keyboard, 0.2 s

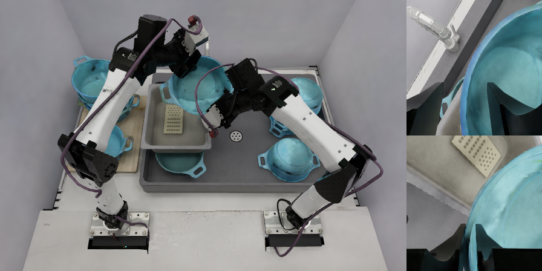R 46 673 479, -64 75 16, -55 -60 58, 11. L -32 591 611, 67 45 59, 51 29 -81, 46. Camera 975, 1 87 50, 100 -2 0

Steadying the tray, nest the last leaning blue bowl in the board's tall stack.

R> x11 L> x1
